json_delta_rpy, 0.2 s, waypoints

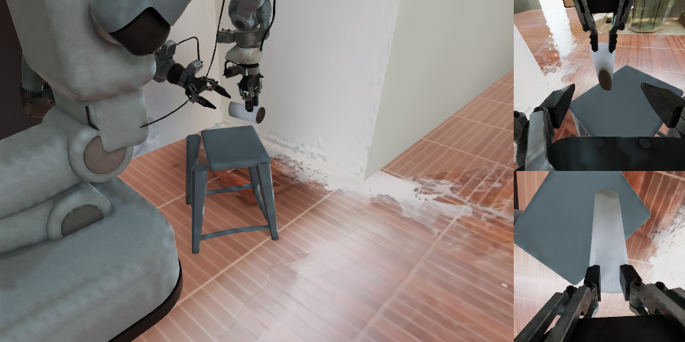R 386 -128 388, 5 -2 -100, 96 28 4, 22. L 353 -27 406, 28 -89 -35, -96 -28 -6, 85. Camera -353 -865 839, 61 59 -53, 70 -72 0

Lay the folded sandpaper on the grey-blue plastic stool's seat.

{"right": {"position": {"x": 0.0, "y": -0.2, "z": 0.1}, "rotation": {"roll": 0.3, "pitch": -0.1, "yaw": -0.3}, "grip": 0.12}, "left": {"position": {"x": 9.8, "y": -32.7, "z": -12.1}, "rotation": {"roll": -0.3, "pitch": 0.3, "yaw": 0.1}}}
